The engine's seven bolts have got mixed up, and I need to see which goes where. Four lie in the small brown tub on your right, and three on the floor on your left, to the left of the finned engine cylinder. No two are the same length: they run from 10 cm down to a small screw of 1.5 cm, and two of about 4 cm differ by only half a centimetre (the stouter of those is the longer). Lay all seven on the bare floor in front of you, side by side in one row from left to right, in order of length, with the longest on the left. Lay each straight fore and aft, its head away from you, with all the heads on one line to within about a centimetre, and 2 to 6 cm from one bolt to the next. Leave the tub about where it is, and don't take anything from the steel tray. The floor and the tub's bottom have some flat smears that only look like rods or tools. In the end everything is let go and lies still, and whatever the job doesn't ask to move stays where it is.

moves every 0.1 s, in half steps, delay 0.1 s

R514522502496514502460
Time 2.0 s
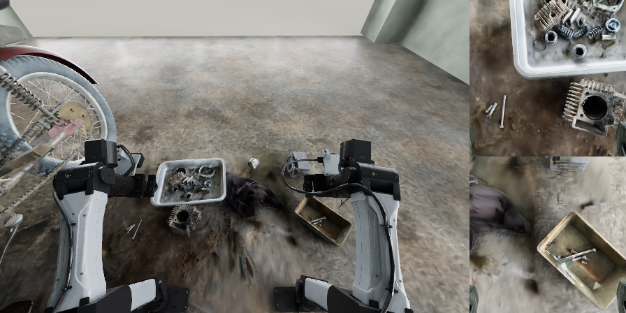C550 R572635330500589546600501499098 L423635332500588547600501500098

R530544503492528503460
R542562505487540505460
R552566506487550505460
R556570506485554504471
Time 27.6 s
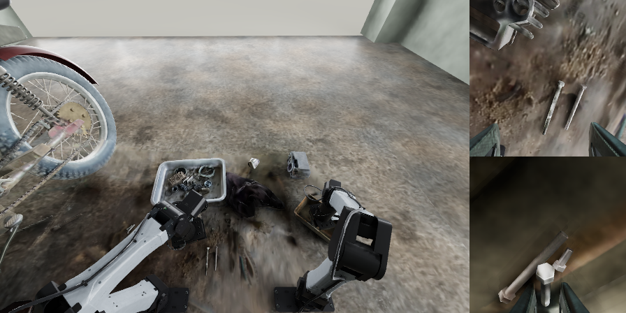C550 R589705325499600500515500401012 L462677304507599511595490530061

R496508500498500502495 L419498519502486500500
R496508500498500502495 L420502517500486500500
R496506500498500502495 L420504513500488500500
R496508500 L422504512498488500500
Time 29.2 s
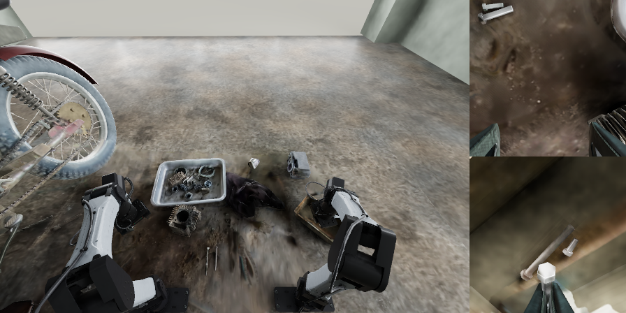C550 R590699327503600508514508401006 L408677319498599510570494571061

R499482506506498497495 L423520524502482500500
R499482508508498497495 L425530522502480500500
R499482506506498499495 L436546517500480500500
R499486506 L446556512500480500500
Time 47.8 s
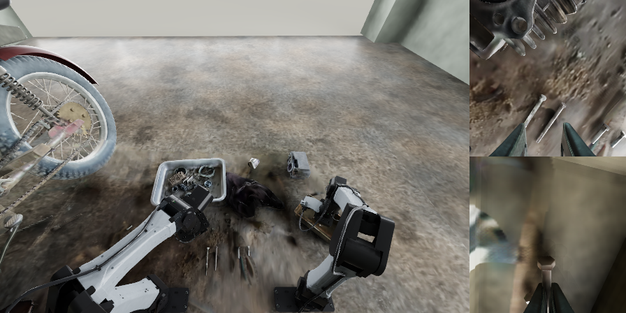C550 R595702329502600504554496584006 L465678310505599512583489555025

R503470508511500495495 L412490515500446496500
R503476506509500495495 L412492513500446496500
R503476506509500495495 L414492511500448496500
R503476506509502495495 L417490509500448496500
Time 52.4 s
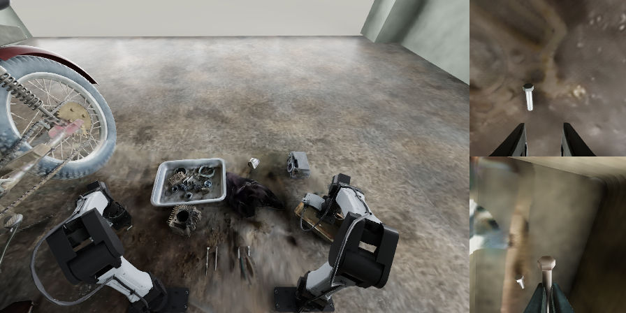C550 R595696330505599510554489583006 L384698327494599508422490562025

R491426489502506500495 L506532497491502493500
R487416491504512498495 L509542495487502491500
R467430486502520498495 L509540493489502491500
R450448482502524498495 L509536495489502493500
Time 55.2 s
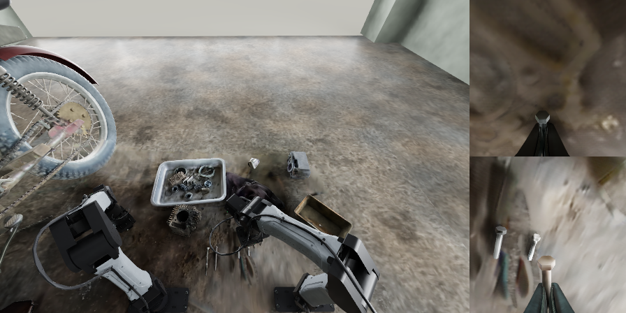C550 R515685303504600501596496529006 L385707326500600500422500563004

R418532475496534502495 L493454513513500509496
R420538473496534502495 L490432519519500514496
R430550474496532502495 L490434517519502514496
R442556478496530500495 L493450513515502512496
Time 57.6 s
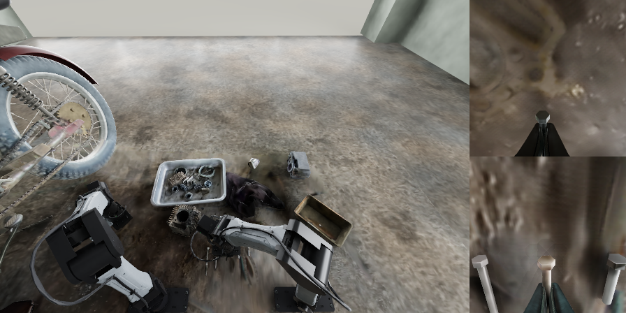C550 R493705298499600499600501498006 L384698328494599509422490562004

R504506496
hold
hold
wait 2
R500500500500500500523 L508476499498512498496
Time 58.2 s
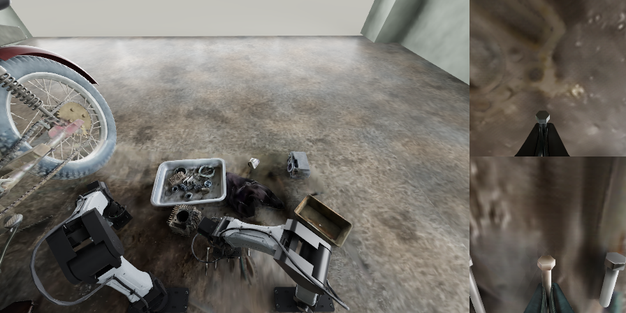C550 R494706297501600498600499498006 L384698328494599509422490562004

R500500500500500498523 L517450496498522498496
R500500500500500500516 L520424504502532502496
L518406516510540505496
L531410513510544505496
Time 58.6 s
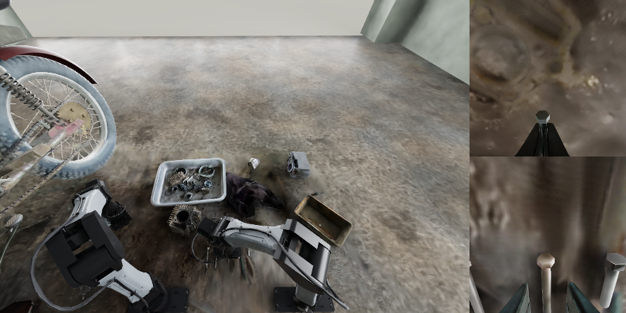C550 R494706297501600498600499498027 L388692325497600505427495568004

L539420508508544505496
R496484504504500504500 L554436504506546503496
R491468505507500511500 L562444503506544503496
R485444508512500519500 L570460500504544502496
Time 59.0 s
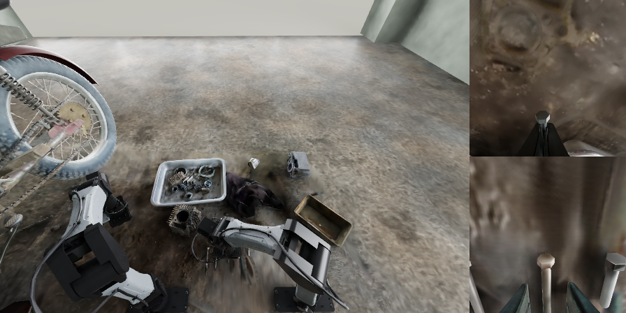C550 R494706297501600498600499498027 L396681324499600507443494582004

R479420512515500526500 L575474498504542502496
R508424517512492521500 L579490491502542502496
R542442521507484511500 L585502481496540500496
R568458521504476502500 L585506479494540499496
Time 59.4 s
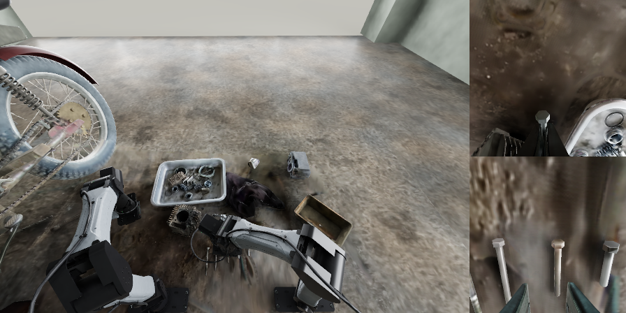C550 R493698298491600503600509499027 L409676324499600510463491592004

R580466523502470498500 L583506481496540500496
R580466523502466500500 L581506481496538500496
R578464523502464500500 L581506479496538500496
R578466523502462500500 L581506479496538500496
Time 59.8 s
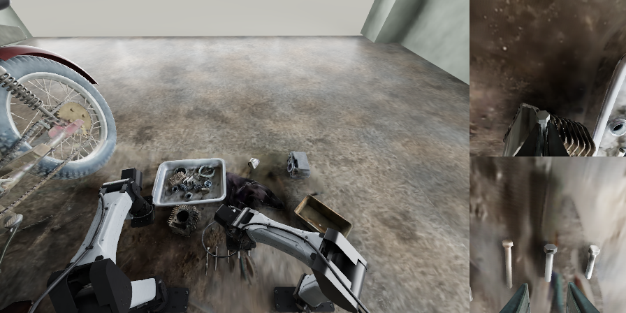C550 R506694301493600501599506509028 L423676321501600509483492598004

R578468521502462500500 L583508479496538500496
R578468521502460500500 L581508479496536502496
R578468521504460500500 L581508477494534501496
R578468521504460500500 L579506476494532501496
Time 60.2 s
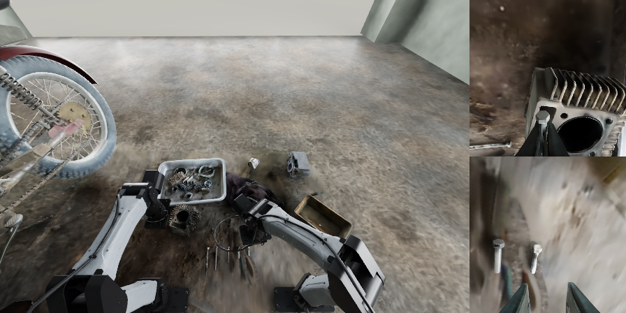C550 R519690305496600499597505522028 L438676318503600508507492599004

R580470519504460498500 L579506478496532502496
R580470519504460498500 L579506478496532502496
R580470519506458499500 L579506478496530502496
R580468521506458499500 L577508480496530504496
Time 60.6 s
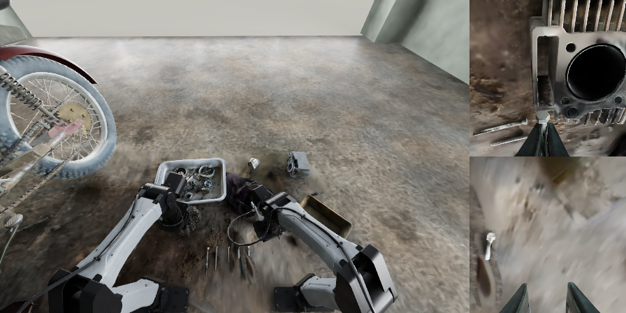C550 R533687308497600497594504535028 L452676315505600506528493596004

R580466523508458497500 L578508484496530504496
R582466525508458497500 L580506489496530504496
R581464531510458497500 L581500493498532504496
R581462535513458495500 L583498495500532502496
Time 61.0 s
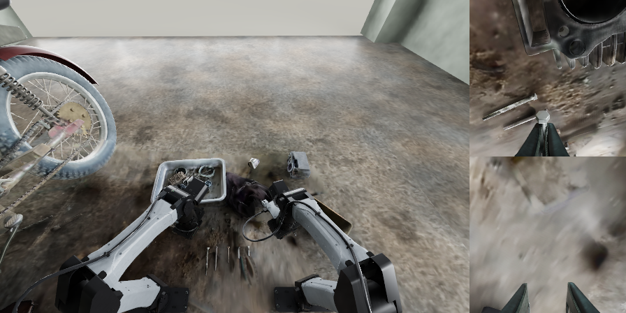C550 R546685310499600495588504548028 L466677310505600502546496589004

R583462535515456496500 L583500495500532502496
R585466533513456495500 L583500493500532504496
R587468532513456495500 L587500495502532502496
R585472531511456493500 L587500495502534502496
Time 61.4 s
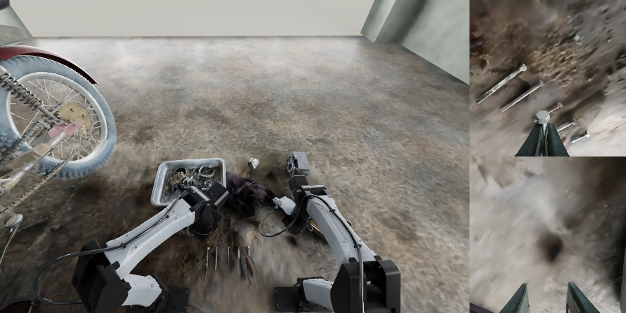C550 R559683313500600497580502560028 L479677308504600500563498578004

R585476531509458493500 L587502495502534504496
R587480534509458493500 L587502495502536504496
R589482534509458493500 L587504493502538504496
R589482536509458491500 L585504493502538504496
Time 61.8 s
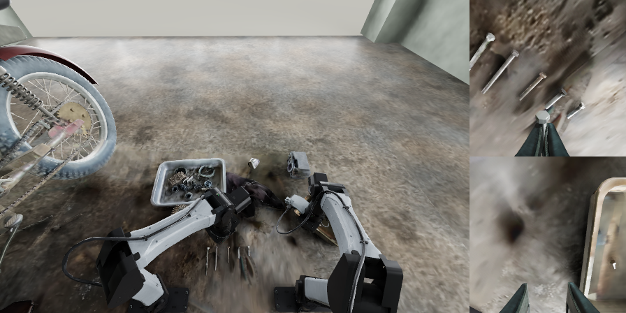C550 R572682316501600499570500571028 L494677305504600499576497565004

R589482534509458491500 L585504493502540504496
R591486534509458491500 L585512493502540504496
R591490532509460493500 L585518491502540504496
R585504529509460493500 L579532491502540504496
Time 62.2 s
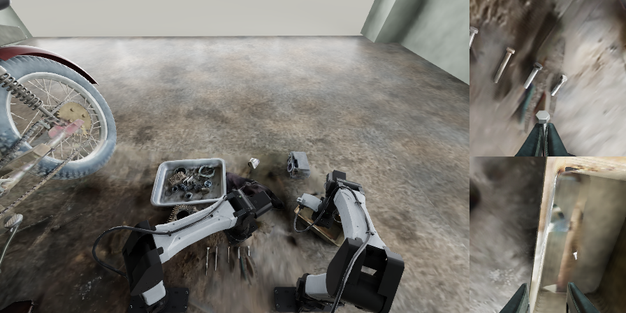C550 R586683320503600502558496581028 L508677303503600499587498549004

R580516527509460493500 L575542492501542506496
R560534521507460493500 L565558495501542506496
R541548514507462495500 L563570497502542504496
R520554500502468496500 L546578499504542504496
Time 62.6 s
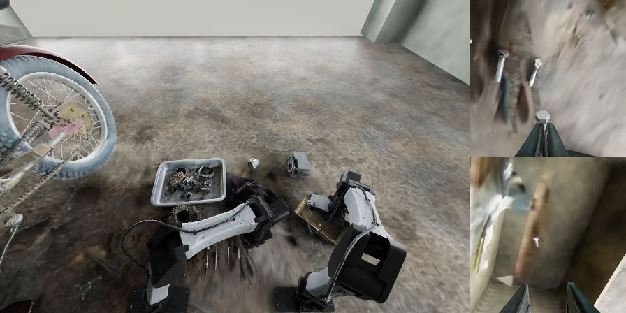C550 R598687325507599508544489589028 L519684300501600497595500531004

R507552491498474500500 L536578502504542504496
R503534490498480502500 L518560502502532504496
R503522492500488502500 L502562500501528508496
R503516494500492502500 L496564500501526510496
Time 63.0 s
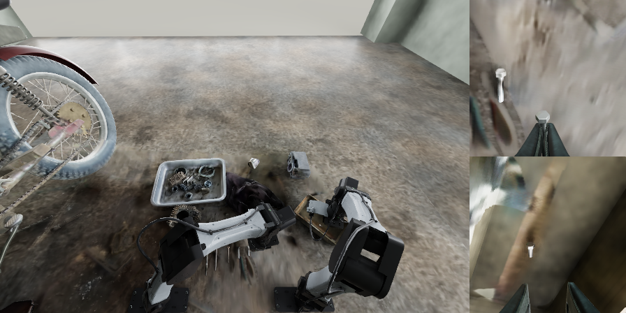C550 R599695325508599510533488594028 L526692300503600498599497515004

R502514496 L496566500501524510496
R502510496 L494554497501520510496
R502508496 L492548499501516510496
R502504496 L494544499501514508496
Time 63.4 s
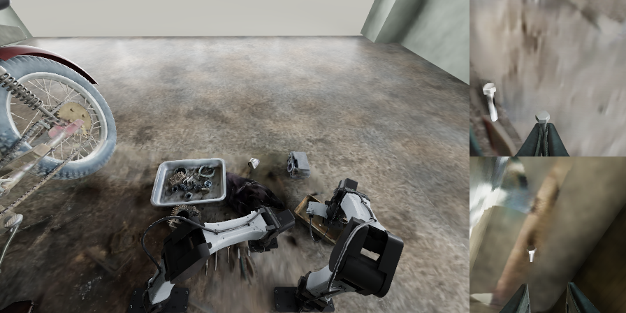C550 R599697325508599510531488594028 L526698300502600498600498506004

R502504496 L492546501501512508496
R502504496 L490548499501510510496
R503504494 L490542499501510510496
R502502496 L492542499501508508496
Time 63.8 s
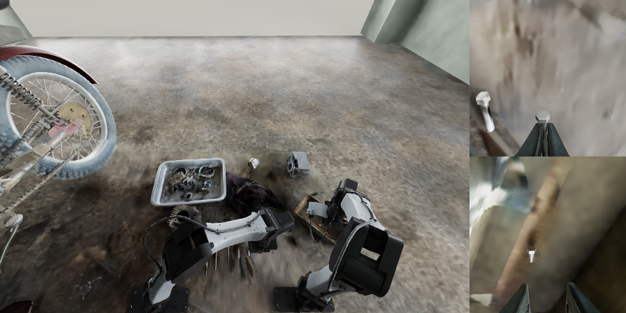C550 R600697325508599510531489594028 L526700300502600498600498502004

L492544501501506508496
L492540499501506508496
L490536499501504510496
L492530499501504510496
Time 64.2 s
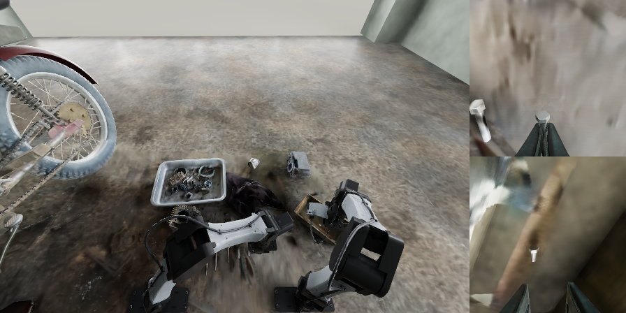C550 R600697325507599510530489595028 L526703300502600498600498501004

L492528499501504508496
L492528501501504508496
L492526501501504508496
L492524501501504506496
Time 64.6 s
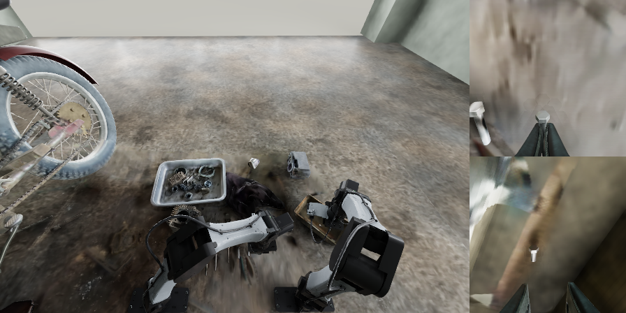C550 R600697325507599510530489595028 L526704300501600498600499501004

L496516500
L498506502
hold
hold
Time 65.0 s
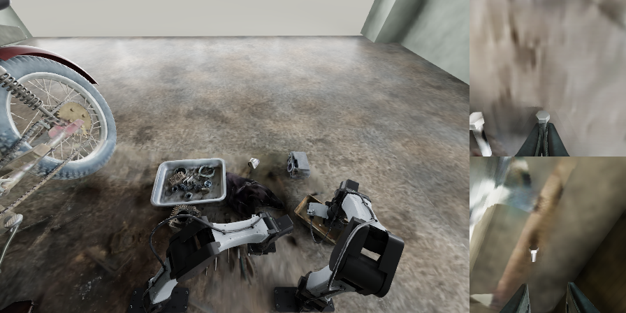C550 R600697325507599510530489595028 L525706300499600498600501499004

hold
hold
R498510500498502502500 L500500500500500500524
R498520498493504505500 L500500500500500502524
R494532495489504507500 L500500500500500500516
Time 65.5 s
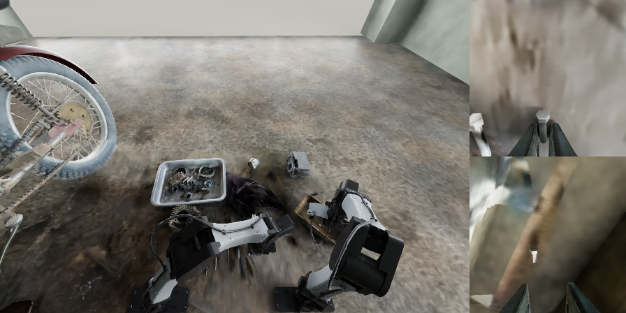C550 R600699324506600508530491595028 L525706300499600498600501499026

R495536493487504509500
R495534493489504507500
R494530495489504507500
R496520498493504505500 L504484500500500496500
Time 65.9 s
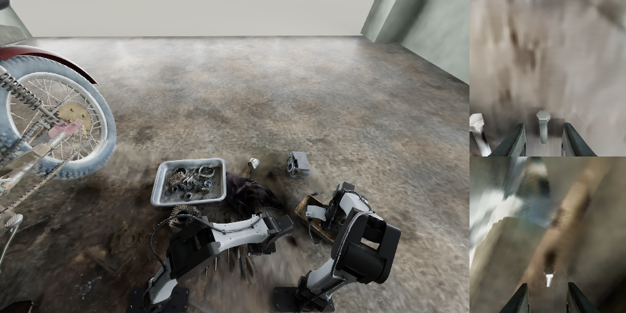C550 R599705323501600501531499595028 L525706300499600498600501499026

R498512500 L508468503503500492500
R500508502 L511444505506500485500
R498510500 L517420506508500479500
R498510500 L495402506508500481500
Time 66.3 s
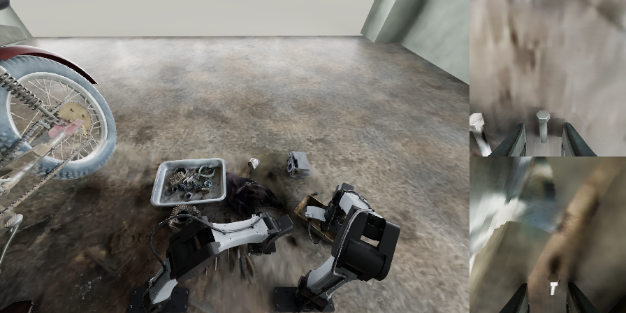C550 R598706322500600499531501595028 L525705300500600499600500499026

R498508500 L473394505506500485500
R498508500 L451402505503500490500
R498510500 L443412504503500492500
R498510500 L435420509503498494500
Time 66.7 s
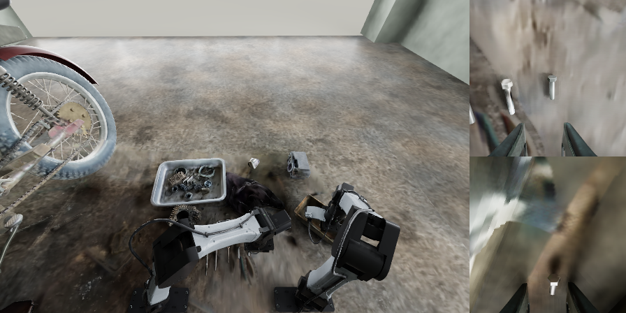C550 R598706322500600499531501595028 L522693300504600501600496498026

R498508500 L431422509
R498508500 L428428510501498494500
R498510500 L424434510
R498508500498502502472 L423444508501500494500
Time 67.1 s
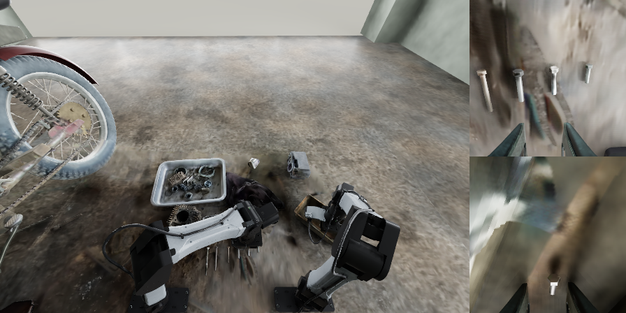C550 R598706322500600499531501595028 L510684301503600501600497499026

R498508500498502502472 L419450505
R496510498496502502492 L419456505500502496500
R498508498 L417462505
R498508498 L417468505
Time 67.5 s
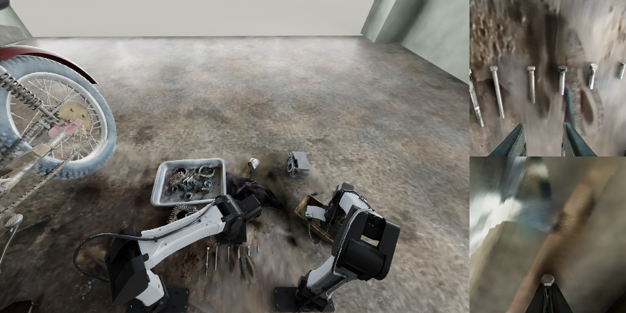C550 R599706323500600500531500595004 L497679302502600500600498500026

R498508498 L415472505500502496500
R498508498 L415472503
R498508498 L415474503
R498508498 L415476503500504496500
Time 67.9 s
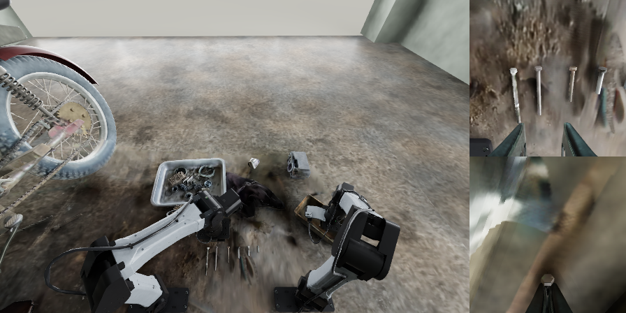C550 R599706323500600500531500595004 L482676303501600500600499501026

R498508498 L417476501500506496500
R502494504502502498496 L419478501500506496500
R505478509509502495496 L417480501500506496500
R508456515515502490496 L417480501500506496500
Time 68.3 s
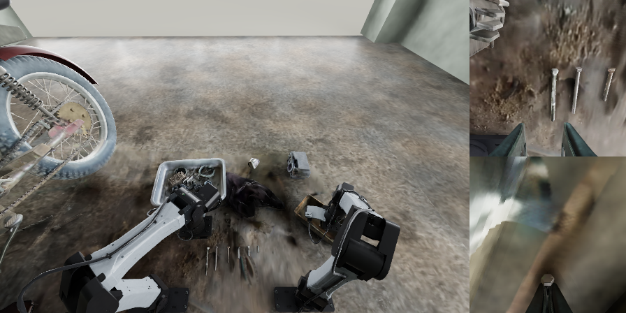C550 R599706323500600500531500595004 L468674305500600499600500502026

R510434519524502486496 L417480501500508496500
R510436517522502486497 L419480501502510496500
R507454513515502490497 L422482500502510496500
R503474506509502495497 L448484496502510496500
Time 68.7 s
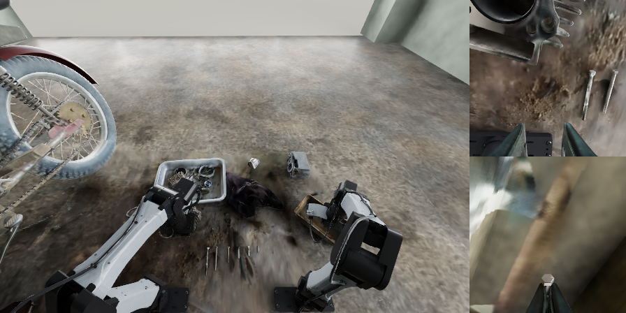C550 R600700324504600507531492595004 L454673306500600498600500503026

R504480504506502497497 L456486495502510496500
R502480504506502497497 L458486495502508498500
R503480506506502497497 L454486497504506498500
R503482506506502497497 L468486497504506498500
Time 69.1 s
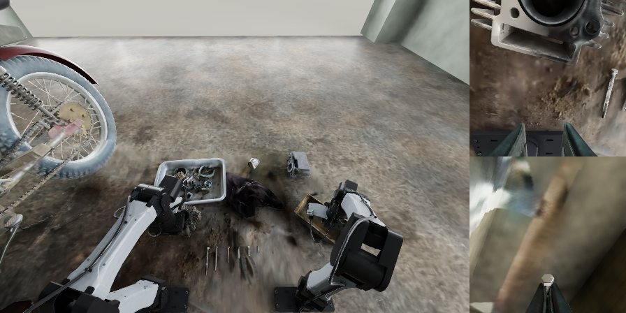C550 R600699325505600507532491594004 L445672307500600497600500501026

R502486504504500496497 L472486495504504498500
R502490504 L476486495
R500496502 L476486497
L478486498506502499500
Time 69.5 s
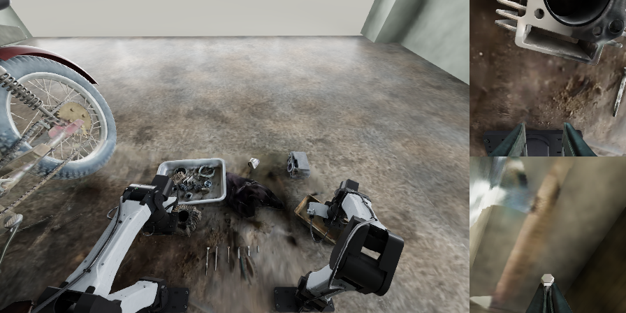C550 R600698325506599510532489594004 L441672307500600496600500499026

L480486498506502499500
L482484496
L482484498
L484484498
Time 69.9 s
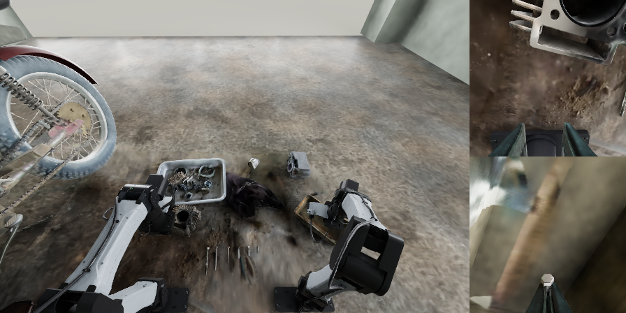C550 R600698325506599510532489594004 L438672307500600496600500499026

L488484499506500499500
L494484497506500499500
L496484498506498499500
L498484498506498499500
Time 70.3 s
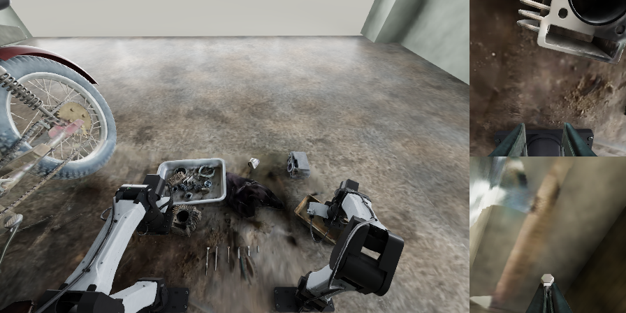C550 R600697325506599510532489594004 L437672307500600496600500498026

L498484498506498499500
L498484500506498499500
L498484502508498499500
L500488504506498499500
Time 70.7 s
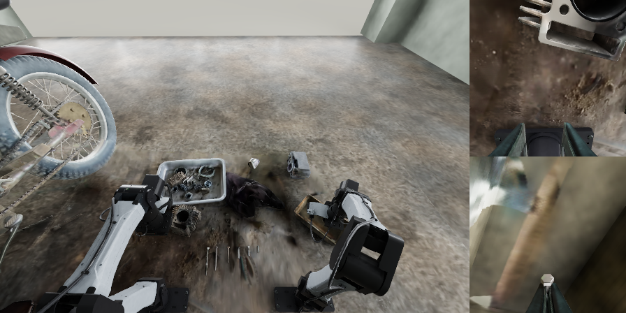C550 R600697325506599510532489594004 L436671306500600496600500498026

L500490504
L502494504
L502498502
hold
